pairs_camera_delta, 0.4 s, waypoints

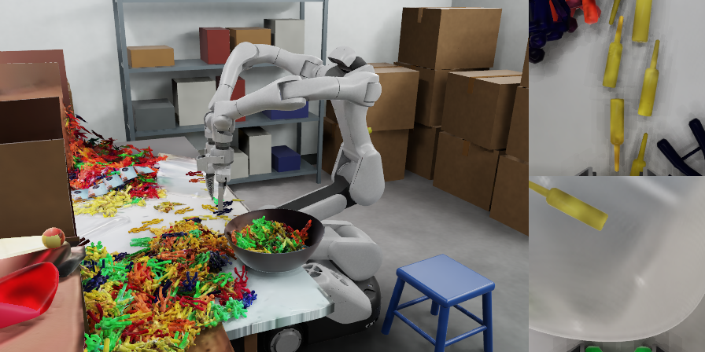R -207 85 2140, 1 94 34, 96 -11 26, 33. L -172 117 1936, -5 94 34, -6 -34 94, 23. Camera 833, 0 -94 -34

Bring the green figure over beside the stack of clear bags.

R: position x=-3 y=-16 z=-6 rotation rx=-0.1 ry=+0.1 rz=+0.4 grip=-7 | L: position x=+0 y=+0 z=+0 rotation rx=-0.1 ry=+0.0 rz=+0.0
